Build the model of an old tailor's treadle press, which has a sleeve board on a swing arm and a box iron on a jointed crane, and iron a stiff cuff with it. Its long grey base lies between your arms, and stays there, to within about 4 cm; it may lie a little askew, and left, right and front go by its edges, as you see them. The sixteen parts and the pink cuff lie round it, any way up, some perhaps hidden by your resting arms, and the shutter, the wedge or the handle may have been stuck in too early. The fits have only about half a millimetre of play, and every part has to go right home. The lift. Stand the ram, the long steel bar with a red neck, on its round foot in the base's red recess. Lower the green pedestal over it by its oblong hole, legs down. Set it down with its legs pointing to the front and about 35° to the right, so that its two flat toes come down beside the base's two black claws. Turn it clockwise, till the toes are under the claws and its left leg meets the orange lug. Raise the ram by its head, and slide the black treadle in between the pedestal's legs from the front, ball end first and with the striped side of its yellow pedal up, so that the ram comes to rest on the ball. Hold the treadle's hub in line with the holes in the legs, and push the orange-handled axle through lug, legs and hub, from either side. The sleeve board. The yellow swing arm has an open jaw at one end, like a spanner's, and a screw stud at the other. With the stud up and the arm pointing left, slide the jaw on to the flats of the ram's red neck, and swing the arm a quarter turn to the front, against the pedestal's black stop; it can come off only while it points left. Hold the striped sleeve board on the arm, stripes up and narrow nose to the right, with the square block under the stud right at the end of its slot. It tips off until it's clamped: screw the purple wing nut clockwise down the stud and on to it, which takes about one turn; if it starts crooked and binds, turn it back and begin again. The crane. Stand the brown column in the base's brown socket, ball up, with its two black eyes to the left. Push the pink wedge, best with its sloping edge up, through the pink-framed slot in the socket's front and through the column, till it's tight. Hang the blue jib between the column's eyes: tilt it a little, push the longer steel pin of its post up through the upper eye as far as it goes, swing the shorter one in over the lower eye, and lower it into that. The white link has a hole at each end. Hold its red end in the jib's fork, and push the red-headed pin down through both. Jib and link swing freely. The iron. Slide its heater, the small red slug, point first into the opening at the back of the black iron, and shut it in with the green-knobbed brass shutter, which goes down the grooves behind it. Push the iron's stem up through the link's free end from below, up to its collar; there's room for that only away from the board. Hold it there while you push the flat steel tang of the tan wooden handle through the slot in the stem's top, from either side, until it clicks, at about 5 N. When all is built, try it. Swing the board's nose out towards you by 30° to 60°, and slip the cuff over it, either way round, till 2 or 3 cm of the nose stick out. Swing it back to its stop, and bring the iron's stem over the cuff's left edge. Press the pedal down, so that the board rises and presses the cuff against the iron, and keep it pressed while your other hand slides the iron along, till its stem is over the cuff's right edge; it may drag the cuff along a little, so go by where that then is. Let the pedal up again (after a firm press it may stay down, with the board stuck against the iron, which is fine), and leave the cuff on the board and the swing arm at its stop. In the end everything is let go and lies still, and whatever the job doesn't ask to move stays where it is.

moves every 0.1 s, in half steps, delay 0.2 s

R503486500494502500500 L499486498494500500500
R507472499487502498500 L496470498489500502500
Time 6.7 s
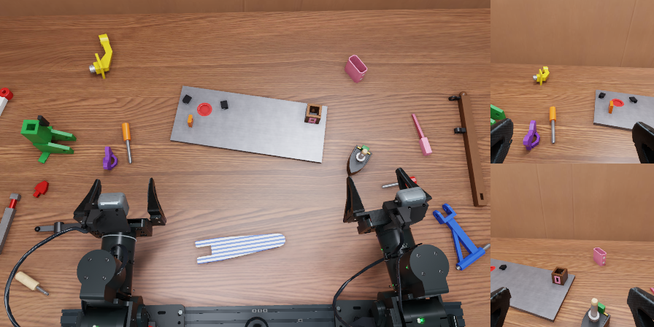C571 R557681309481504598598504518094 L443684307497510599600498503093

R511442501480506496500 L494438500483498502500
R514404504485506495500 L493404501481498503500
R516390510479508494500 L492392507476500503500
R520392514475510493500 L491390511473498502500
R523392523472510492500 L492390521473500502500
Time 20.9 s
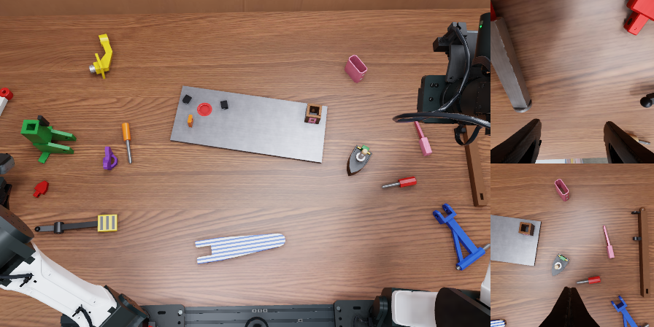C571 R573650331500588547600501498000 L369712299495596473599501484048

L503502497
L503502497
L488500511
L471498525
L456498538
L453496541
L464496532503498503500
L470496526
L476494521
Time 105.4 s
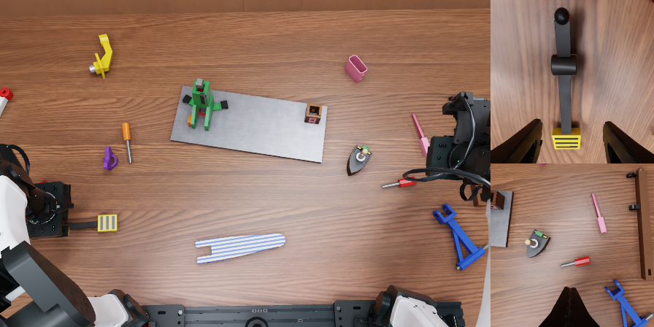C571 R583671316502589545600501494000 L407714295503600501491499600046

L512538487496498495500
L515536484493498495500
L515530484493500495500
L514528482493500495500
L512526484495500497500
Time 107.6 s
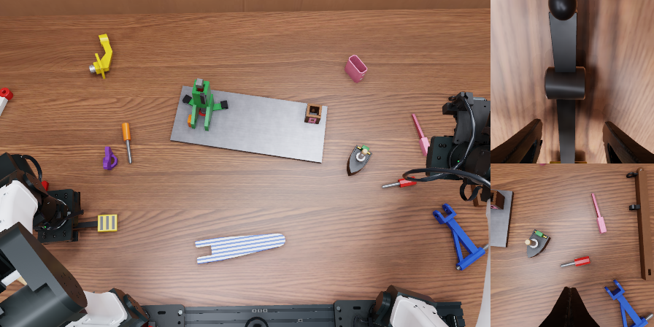C571 R583671316502589545600501494000 L407724294504600501491499600046

L509508489
L509508489
L509508489
L509506489
L508504493
L506504495
L506504495
L506504495
L506504495
L506504495
L505502496
L503502497499500498460
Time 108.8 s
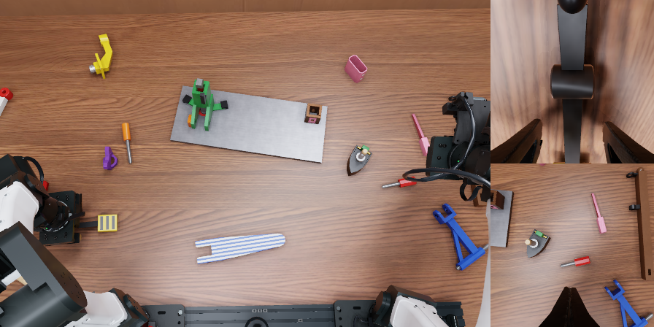C571 R583671316502589545600501494000 L408724293505600500491500600046

L502500499499500498460
L502500499499500498477
L502500499500500500489
L502500499500500500489
L502500499500500500489
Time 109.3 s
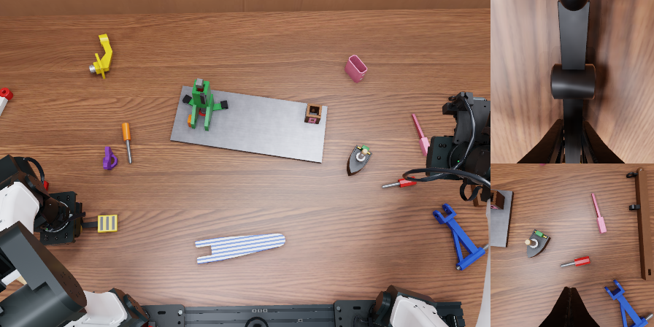C571 R583671316502589545600501494000 L408725293505600500491501600011

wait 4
R486502493499498508538 L502480499
R474504488500496518538 L500460500
R457506484499492530521 L508444506502502499490
R442506482502488541500 L508430522508502503490
R433510479503486546500 L529430536515512502490
R428512478502486548500 L551438540519520497490
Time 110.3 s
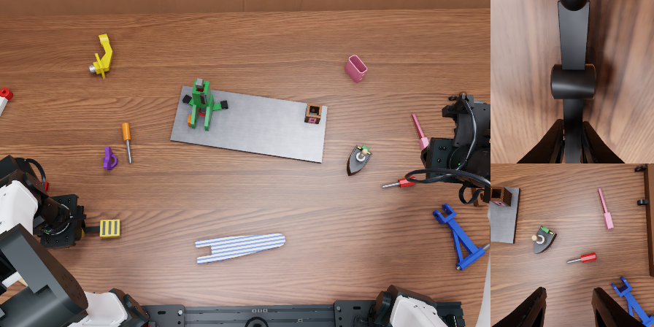C571 R580671314493589544599510495038 L411721291509599495492506599011

R438516477499488541500 L546454534517518495490
R440516480499488538500 L552460535517518493490
R443518481499488538500 L563460535516520491490
R442518476497488540500 L576460535516522488490
R442516476497488540500 L580460536516522488490
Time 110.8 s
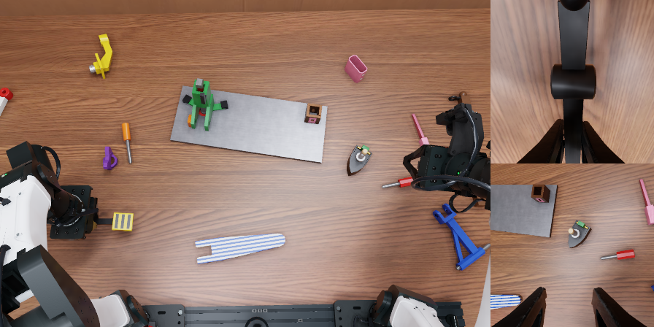C571 R571672311472585545595531501038 L423714295513599498506501600011

R441514478499488538500 L581460535518522487490
R441512478500488540500 L583458534517522486490
R442512476499488541500 L584458533517520486490
R442512476499488541500 L584456535517520486490
R442510476499486541500 L584454538517520486490
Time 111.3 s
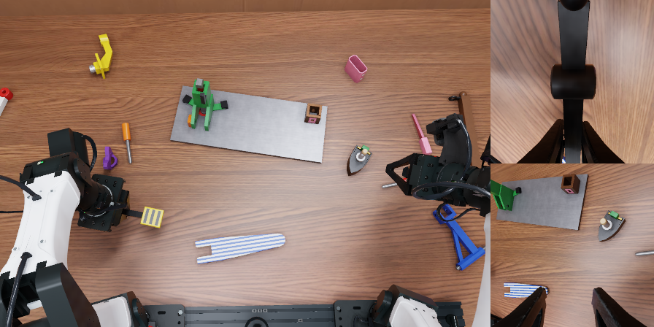C571 R563673308454578543587549505038 L440711299521598500523495597011

R441508475499488541500 L584452538518520484490
R442506476502488541500 L587452536517520483490
R442506476502488541500 L587454536517520483490
R445504479502488541500 L588454537517522483490
R446502481502488541500 L588456537515522481490
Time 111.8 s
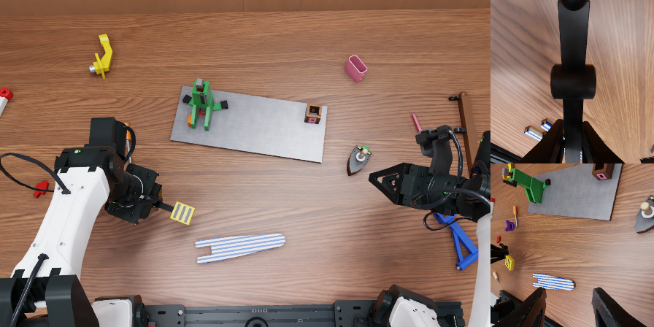C571 R555675304437567539575566508038 L457707302530596501539487591011

R449502481502488538500 L588458537515522481490
R453500483503490534500 L590460536513522481490
R456500483502490530500 L594460535513522481490
R457500482501492528500 L594460535513522481490
R467500484499494523500 L593458533513522481490
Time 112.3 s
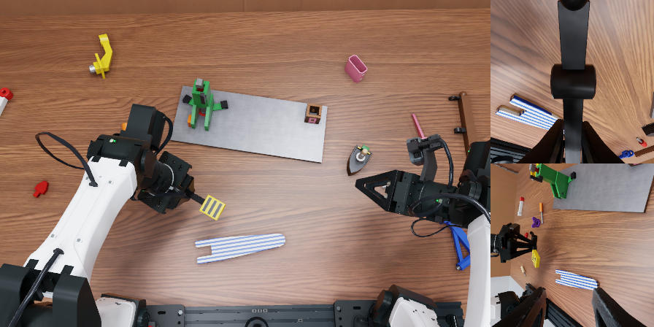C571 R549675302425554537562578512038 L474702307538592501552478582011

R475500487497496518500 L593456533513524481490
R481502490496496514500 L593456533511524479490
R482504489498496513500 L593458530513524478490
R484506490496496511500 L594458529513526478490
R485506489496496511500 L595456526511526479490
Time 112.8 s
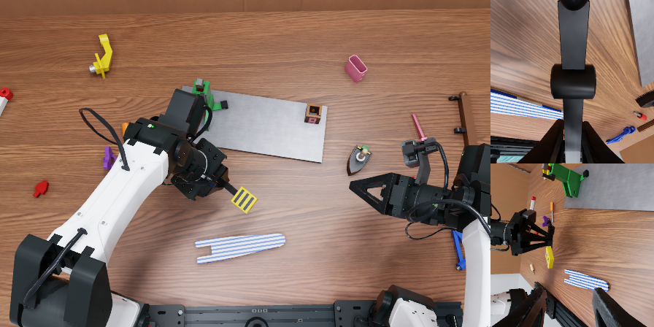C571 R547675301422550537558581513038 L491699312546589498562469572011

R485506489496496511500 L597454529514528480490
R485506489496496511500 L597454529516528478490
R485506489496496511500 L596454528516528478490
R486506491496496511500 L591456524514528480490
R486506491496496511500 L581458522513528481490
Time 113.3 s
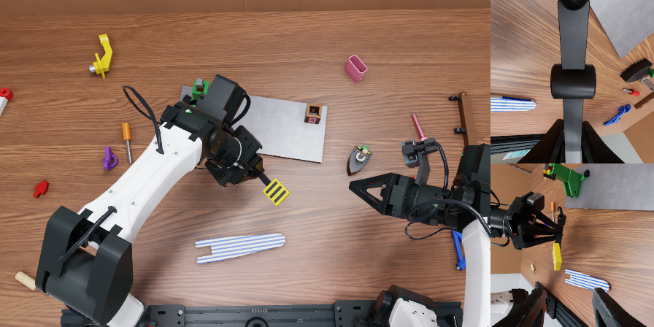C571 R546675301421550537557581513038 L509695316554584494569460560011

R486506491496496511500 L572460519513526481490
R486506491496496511500 L560464514511522482490
R486506491496496511500 L542468508507516486490
R488506492497498508500 L536470508506514489490
R490504495 L533470508506512489490
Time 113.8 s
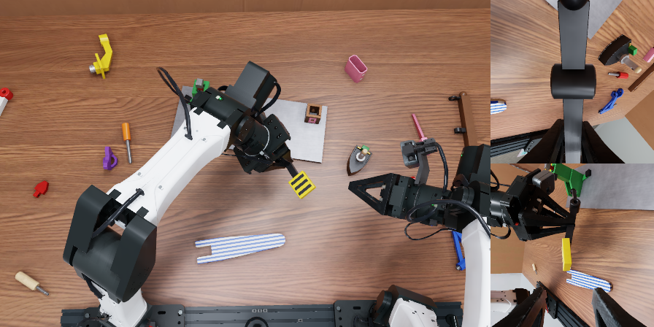C571 R546675301420548536556582513038 L521692319559580491573452549011

R495502497 L535472507506512489490
L534472505506512489490
L531472505506512489490
L531472505506512492490
L531472505506512492490
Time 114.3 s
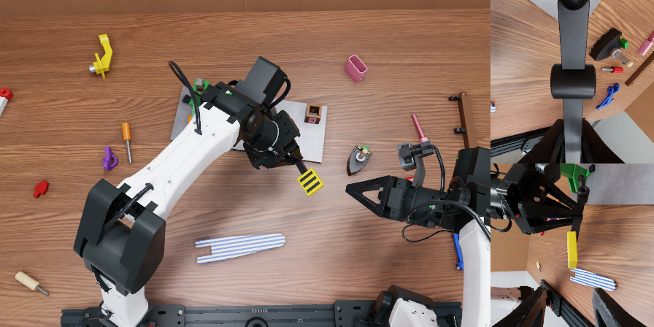C571 R545675300419547535554583513038 L525691320560579489573450546011

L528474505506510492490
L520476504505508490490
L515478502505506493490
L513478502505506493490
L513478502505506493490
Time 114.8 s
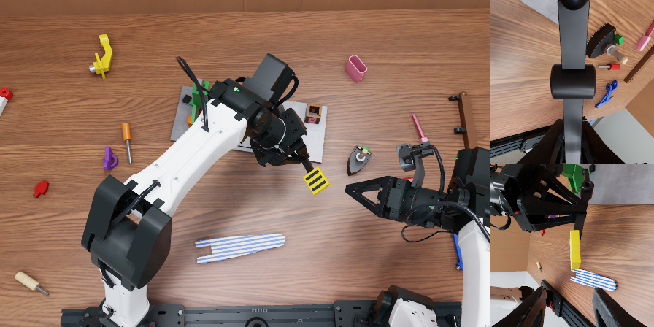C571 R545675300419547535553584513038 L528690321561579488574449544011

L513478502505506493490
L513478502505506493490
L513478502505506493490
L510482502505504493490
L507490499
L504494499
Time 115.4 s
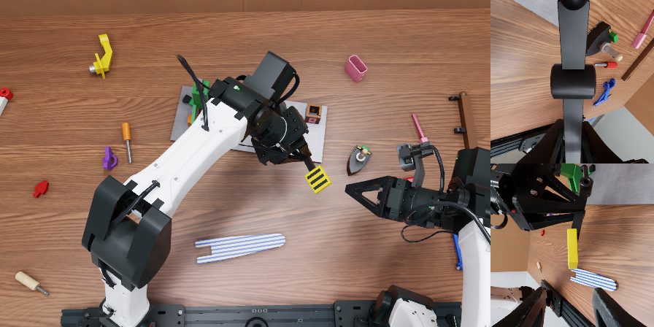C571 R545675300419547535553584513038 L529688321562577488574447542011

L503494500
L503494500
L501494502
L501494502
L501494502
L501494502
L501494502
L501496502
L501496502
L501496502
L501496502
L501496502
L501496502
L501496502
L501496502
R487508506
R472516514
R461522513491502502500
R461528510484506503500
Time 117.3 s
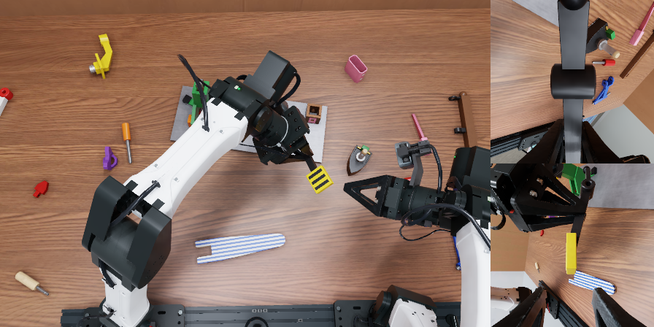C571 R543676301419546536554582518038 L529688321563577488574446541011

R465530512480508502500
R472530511479510500500
R482526510480510499500
R488524511485510498500
R491522511489510496500
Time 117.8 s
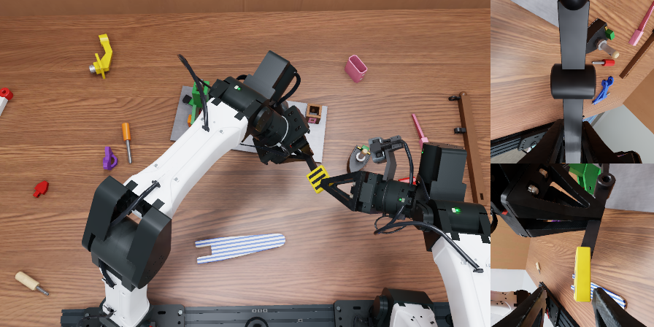C571 R534680304417544533552584518038 L529688321563577488574446541011

R491522511490508495500
R495520510490508495500
R496518511493508495500
R496518511495508497500
R496520511493506495500
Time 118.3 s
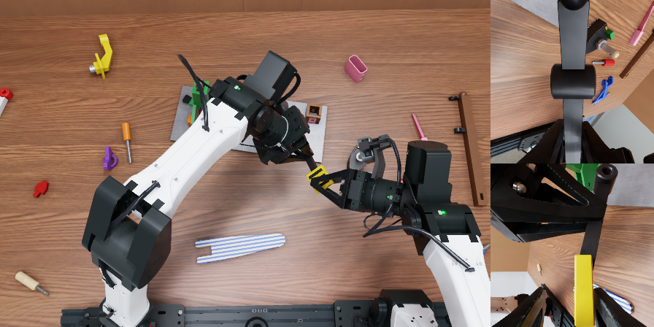C571 R530681305417545533551584516038 L529688321563577488574446541011

R499516508493506495500
R505514509495506494500
R507514508496506495500
R507512508498506494500
R507512508498506494500
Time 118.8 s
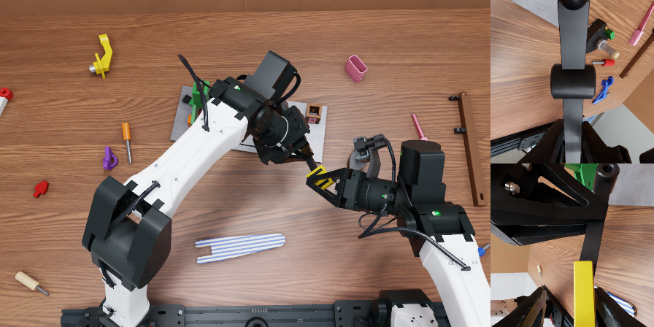C571 R529682305417545533551585515038 L529688321563577488574446541011

R507510508498506494500
R507510508498504494500
R507510508499504496500
R507510508499504496500
R507510508499504496500
R507510508499504496500
R507510508499504496500
R507510508499504496500
R507510508499504496500
R505510506499504496500
R504506505
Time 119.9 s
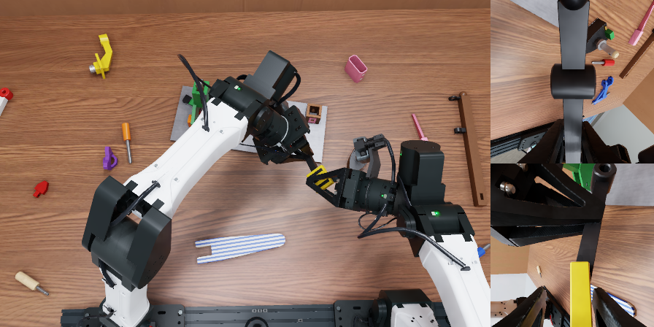C571 R529683306417545533552584514038 L529688321563577488574446541011

R503504503
R503502503
hold
R501502502499502498462
R501502502499502498462
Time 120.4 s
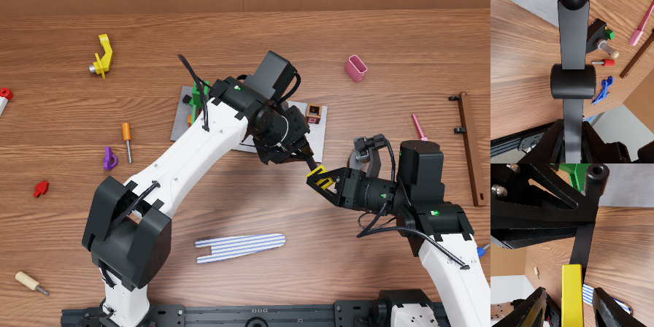C571 R529684306418546534553584513038 L529688321563577488574446541011

R501500502499502498488
R500498500500500500490
R501498502500500500490
R500498500500500500490
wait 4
L500500500500500500536
L500502500500500500536
L500502500500500500523
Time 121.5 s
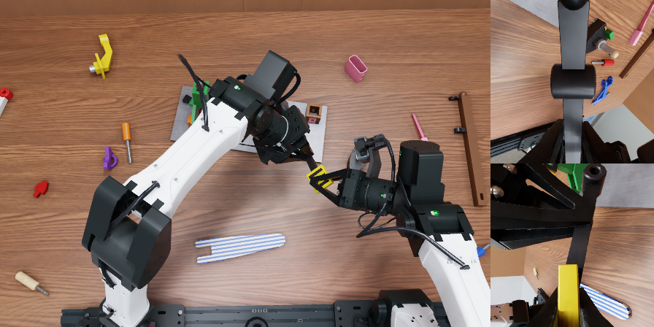C571 R530684306419547534554584513011 L529688321563577488574446541023

hold
L491496502
L484490503
L477482504
L471476507
L467474511
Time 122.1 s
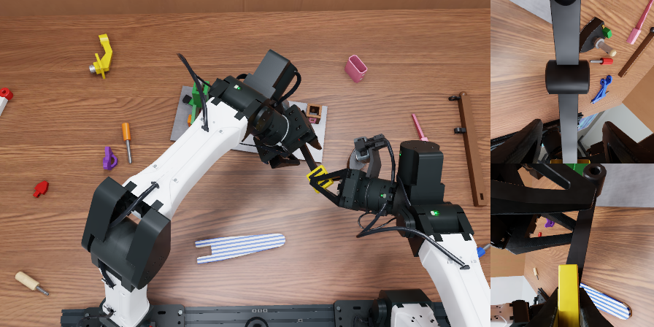C571 R530684306419547534553584512011 L529686321563577488574446540046

L464474513
L465476512
L467478511
L474488510
L481496509
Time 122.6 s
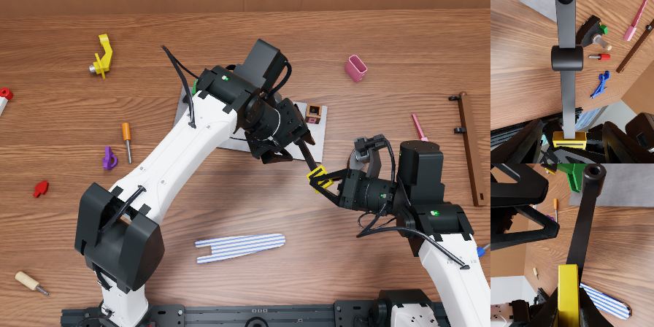C571 R530684306419547534553584512011 L525680321563577488574446540046

L487504506
L488506505
L488506505
L486506505
L487506506
L486506505
L487506506
L487508506
L487508506
L486508505
L486508505
L486508505
L486508505
L486508505
L490508504
